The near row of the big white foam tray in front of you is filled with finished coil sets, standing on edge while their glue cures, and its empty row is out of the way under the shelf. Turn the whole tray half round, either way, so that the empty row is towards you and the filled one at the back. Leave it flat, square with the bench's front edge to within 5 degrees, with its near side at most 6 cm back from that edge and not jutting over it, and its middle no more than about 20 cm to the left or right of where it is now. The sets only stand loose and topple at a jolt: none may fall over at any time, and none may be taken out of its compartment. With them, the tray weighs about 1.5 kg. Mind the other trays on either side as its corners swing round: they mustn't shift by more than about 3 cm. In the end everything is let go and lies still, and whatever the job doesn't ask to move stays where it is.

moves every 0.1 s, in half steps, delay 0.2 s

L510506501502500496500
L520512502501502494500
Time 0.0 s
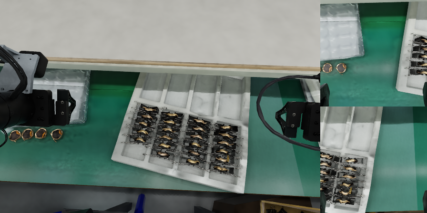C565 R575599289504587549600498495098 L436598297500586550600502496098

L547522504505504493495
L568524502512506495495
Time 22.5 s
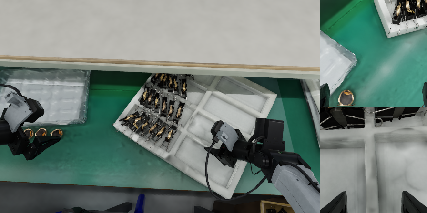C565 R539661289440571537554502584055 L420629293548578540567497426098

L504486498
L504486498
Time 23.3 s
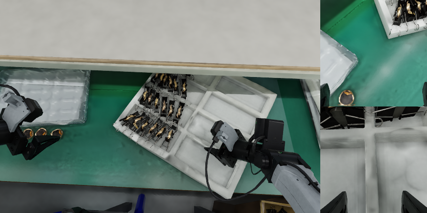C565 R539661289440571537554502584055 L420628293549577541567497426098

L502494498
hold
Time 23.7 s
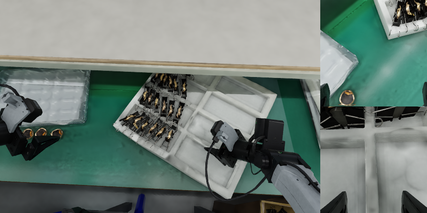C565 R539661289440571537554502584055 L420627293548577542567499426098

hold
R487508509
R471518517500498500500
R463532515496498500494
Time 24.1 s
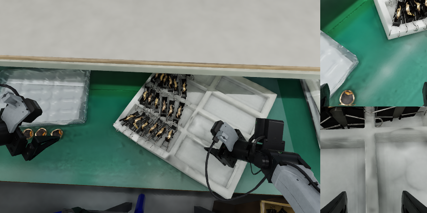C565 R538661291440570539553499585055 L420627293548577542567499426098

R467540509490502499494
R474538504490504499500
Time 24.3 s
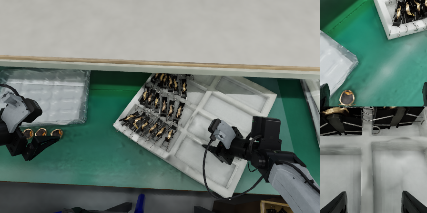C565 R536662293439569539552497585052 L420627293548577542567499426098

R480532506490504499500
R490526503492504497500
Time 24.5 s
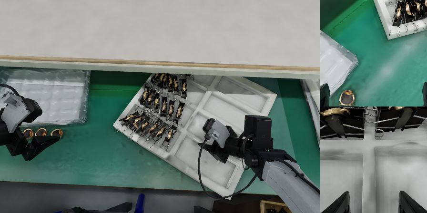C565 R533665294439569538551498586049 L420627293548577542567499426098

R492524501492504497490
R494522503494504499490
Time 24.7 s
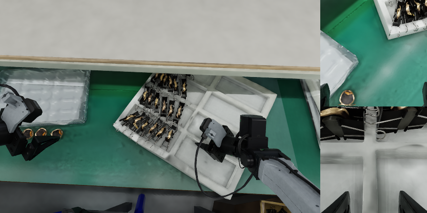C565 R532667294439570537552500586049 L420627293548577542567499426098

R492524503494504499500
R492526501494504499500
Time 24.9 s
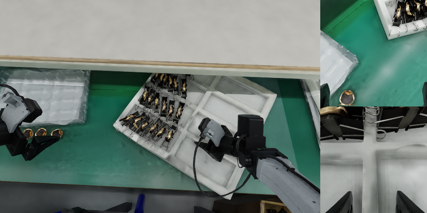C565 R531667295439570538552499585040 L420627293548577542567499426098

R492526501494502497500
R494524499494502497500
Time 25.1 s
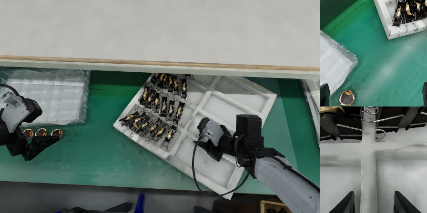C565 R531669295439569538552499585040 L420627293548577542567499426098

R496518498494502497500
R498512498
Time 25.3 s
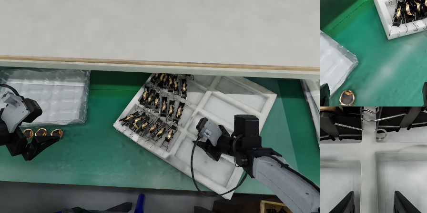C565 R530670295439570538552500585040 L420627293548577542567499426098

R498510498
R498510498
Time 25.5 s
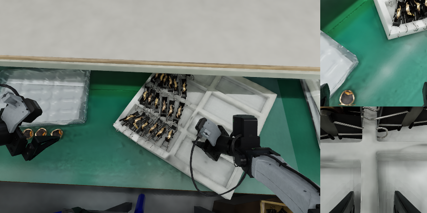C565 R530670295439570537552500585040 L420627293548577542567499426098

R500510498
R500506500
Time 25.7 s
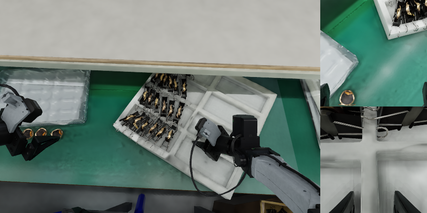C565 R530671295440571537553501585040 L420627293548577542567499426098

hold
hold
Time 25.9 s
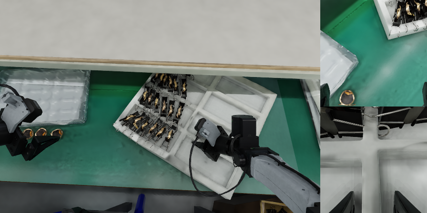C565 R530671295440571537553501585040 L420627293548577542567499426098

hold
hold
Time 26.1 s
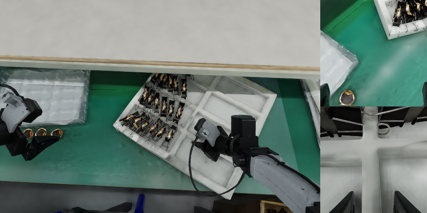C565 R530672295441572537553501585040 L420627293548577542567499426098

hold
hold
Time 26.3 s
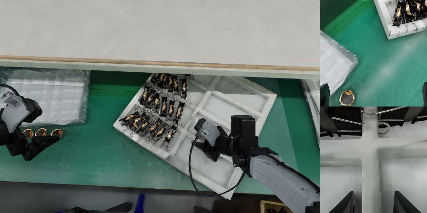C565 R530672295441572536553501585040 L420627293548577542567499426098

R500498502500500502461
R500498502500500502461
R500498502502500502486
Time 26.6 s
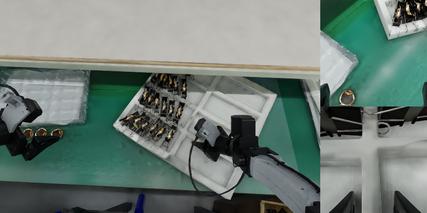C565 R530672295441572536553501585015 L420627293548577542567499426098

R500498502500500502486
R500498502500500502486
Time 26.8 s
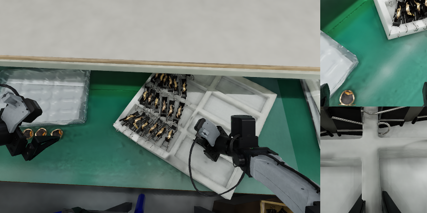C565 R530672295441572536553501585015 L420627293548577542567499426098

R509488513502510500490
R516480525502520500490
R526466540504538500490
R535452553506554499490
R538440567508570501490
R543432578510584503490
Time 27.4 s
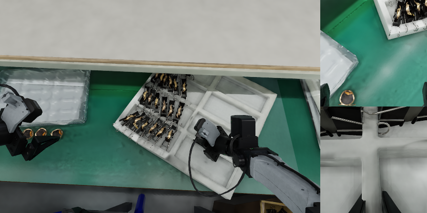C565 R529671295442572538555500584015 L420627293548577542567499426098

R536432581512592505490
R532434581515596507490
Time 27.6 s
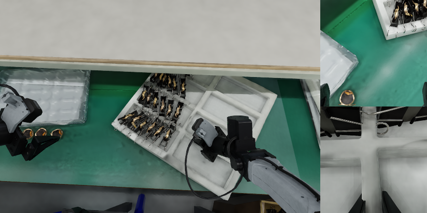C565 R527670295445573540558499581016 L420627293548577542567499426098

R528434584517600510490
R528432586519606512490
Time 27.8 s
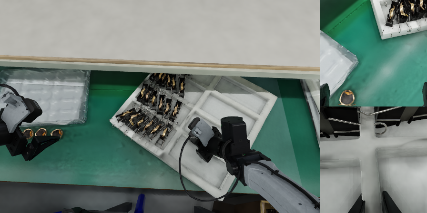C565 R523670295448573544564499577016 L420627293548577542567499426098

R528430588521608512490
R530428590525610514490
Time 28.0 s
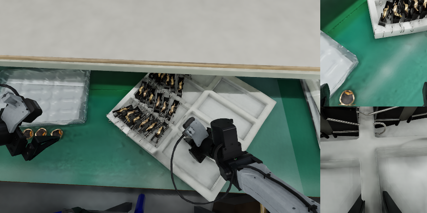C565 R519670295452573548569499572016 L420627293548577542567499426098

R531428594528612516490
R529424598530612517490
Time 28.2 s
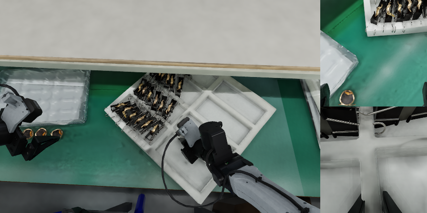C565 R514670295456573552576499565016 L420627293548577542567499426098

R528420604532612517490
R530416608534612517490
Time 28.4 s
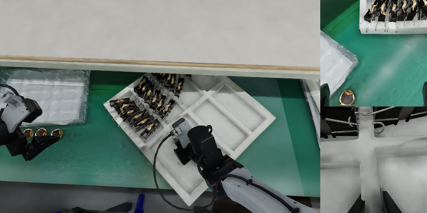C565 R510670295461573555581499559016 L420627293548577542567499426098

R532414608536612517490
R534412607538612519490
